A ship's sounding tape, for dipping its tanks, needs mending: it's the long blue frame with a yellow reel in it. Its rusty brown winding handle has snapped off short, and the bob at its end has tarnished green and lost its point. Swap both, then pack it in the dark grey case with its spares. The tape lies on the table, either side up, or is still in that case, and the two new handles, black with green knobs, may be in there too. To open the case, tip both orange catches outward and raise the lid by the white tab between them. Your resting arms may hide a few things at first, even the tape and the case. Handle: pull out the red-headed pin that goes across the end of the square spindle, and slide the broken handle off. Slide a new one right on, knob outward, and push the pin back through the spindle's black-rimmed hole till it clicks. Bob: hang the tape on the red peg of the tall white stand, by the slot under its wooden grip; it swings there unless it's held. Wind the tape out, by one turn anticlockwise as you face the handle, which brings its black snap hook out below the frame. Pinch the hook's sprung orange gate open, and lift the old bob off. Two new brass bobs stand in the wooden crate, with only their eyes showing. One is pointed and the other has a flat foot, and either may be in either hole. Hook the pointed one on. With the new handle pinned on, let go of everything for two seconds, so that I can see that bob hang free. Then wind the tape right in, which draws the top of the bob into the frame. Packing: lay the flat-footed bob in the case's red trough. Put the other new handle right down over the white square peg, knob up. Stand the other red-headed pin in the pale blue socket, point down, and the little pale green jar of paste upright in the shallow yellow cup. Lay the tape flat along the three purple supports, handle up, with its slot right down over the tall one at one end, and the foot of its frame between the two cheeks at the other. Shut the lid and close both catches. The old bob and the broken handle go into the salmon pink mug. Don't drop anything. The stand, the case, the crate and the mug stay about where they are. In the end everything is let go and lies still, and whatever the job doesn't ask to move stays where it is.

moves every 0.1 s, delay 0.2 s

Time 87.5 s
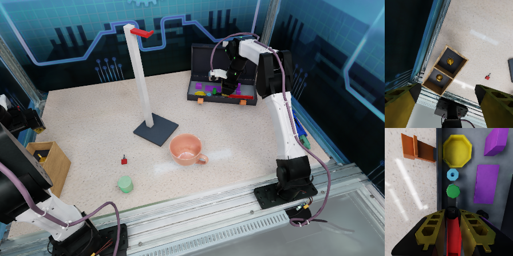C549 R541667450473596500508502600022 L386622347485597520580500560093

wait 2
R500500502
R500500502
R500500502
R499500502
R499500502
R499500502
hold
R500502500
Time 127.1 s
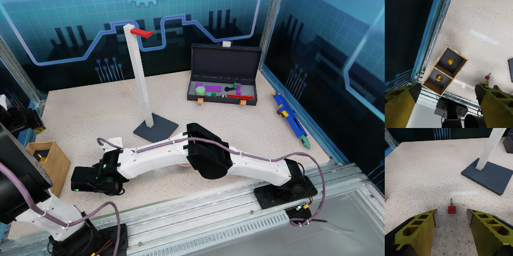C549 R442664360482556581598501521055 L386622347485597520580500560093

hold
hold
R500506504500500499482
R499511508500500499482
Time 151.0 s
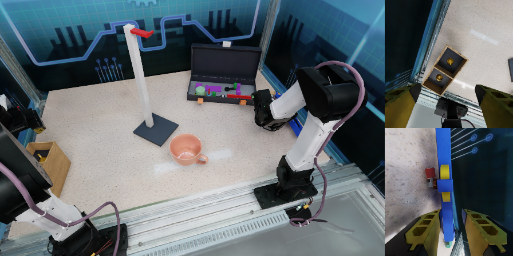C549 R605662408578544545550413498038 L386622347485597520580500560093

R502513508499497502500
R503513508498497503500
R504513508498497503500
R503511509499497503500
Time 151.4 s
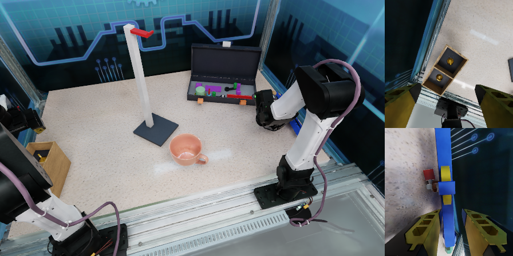C549 R607663409578543545549413498038 L386622347485597520580500560093

R500510508499497503500
R498509506499497502500
R497509505499497502500
R497509505499498502500
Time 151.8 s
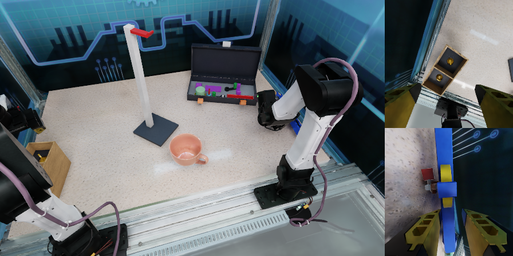C549 R609664410578544545550413498038 L386622347485597520580500560093

R497509504499498502500
R498507504499498502500
R498503504
R499501503
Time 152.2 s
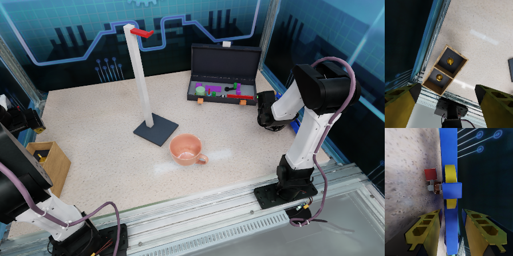C549 R608666410577545546550414500038 L386622347485597520580500560093

hold
hold
hold
hold
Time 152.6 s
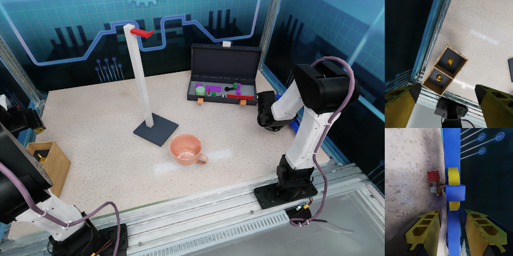C549 R608667411576546547551414500038 L386622347485597520580500560093

hold
R500499500500500500462
R500499500500500500462
R499501500499500501478
R499501500499500501478
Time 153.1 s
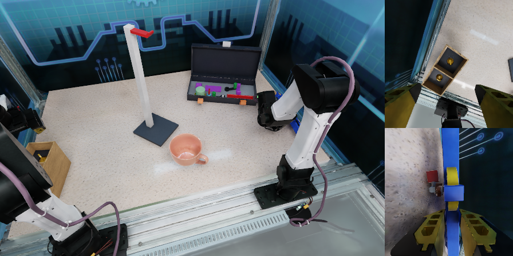C549 R608666411576545547551414500023 L386622347485597520580500560093

R499501500500500501478
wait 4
R499495500 L500500500500500500460
R499489500 L500500500500500500460
R498482500 L500500500500500500476
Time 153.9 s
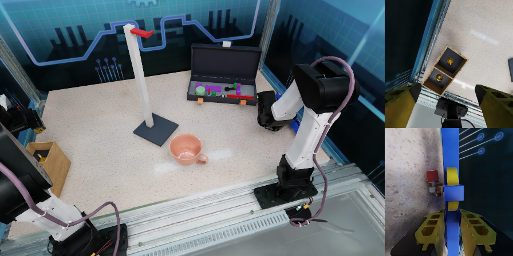C549 R608666411576545547551414500023 L386622347485597520580500560074

R496475500
R494465502
R493455503503501497490
R489449503505500499490
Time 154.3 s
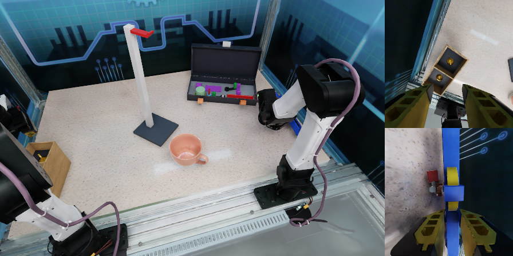C549 R607666410573550546555416504023 L386622347485597520580500560050

R485446502506499502490
R479452497505497507490
R476458491503495511490
R473464487501494515490
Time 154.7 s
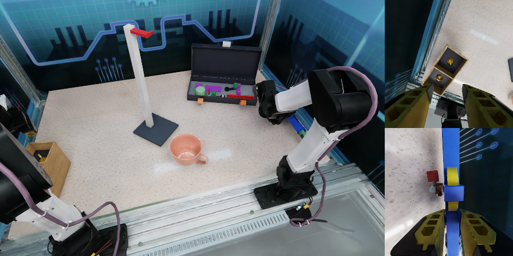C549 R602658410568556547560421508023 L386622347485597520580500560050

R471466486501493517490
R470466488501492518490
R468466490502491518490
R468466490502491519490
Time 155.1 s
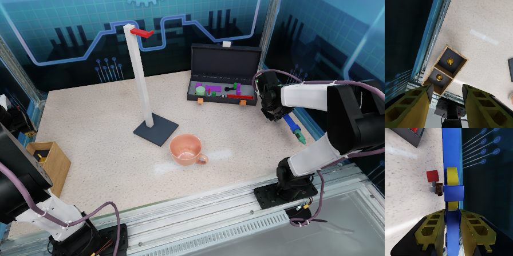C549 R593652405552570548574435516023 L386622347485597520580500560050

R467465491503490520490
R466465492503490520490
R465464493504490521490
R463464493504489522490
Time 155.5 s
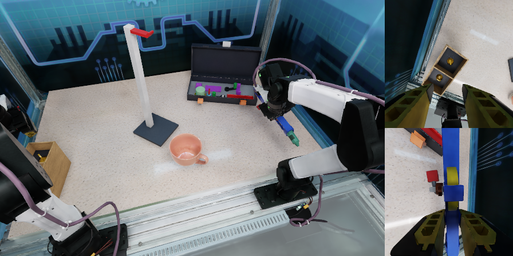C549 R583647399530583547585454526023 L386622347485597520580500560050

R462464493505489523490
R461463493505489523490
R461463494505489524490
R459462494505488525490
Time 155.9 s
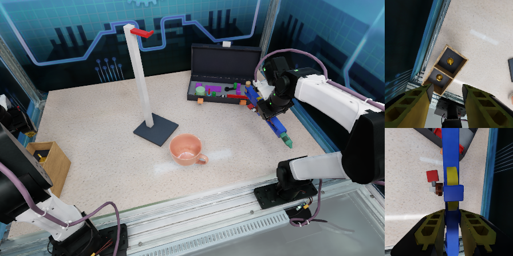C549 R573642393507589544590475535023 L386622347485597520580500560050

R458461494506488526490
R458460494506488527490 L515497500504504495500
R458459494507488527490 L530494501509509491500
R466464499508490521490 L530494501509509491500
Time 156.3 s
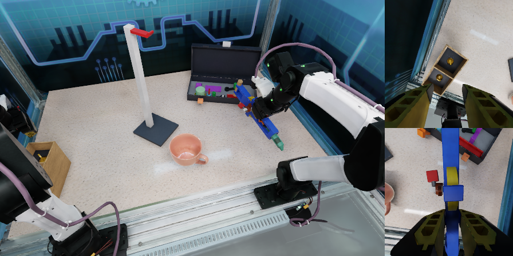C549 R563638388484591539590497543023 L386622347485597520580500560050

R465463498508490522490 L539491500511512489500
R462461496508489523490 L544490501513514487500
R467462499509490520490 L538493502511512488500
R465459498509490523490 L542492502512514487500
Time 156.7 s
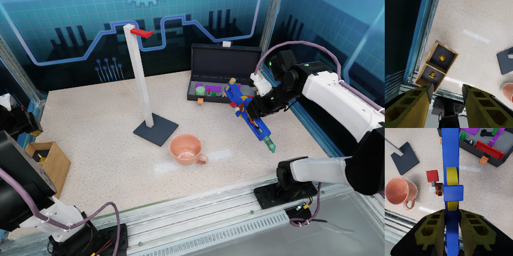C549 R556634385465587534586515549023 L393620346493596528584490554050

R461457496509488525490 L546491503513516486500
R466460497510489522490 L539492502511513488500
R462458495510488525490 L543490502513514487500
R459456494510488527490 L548489502515516485500
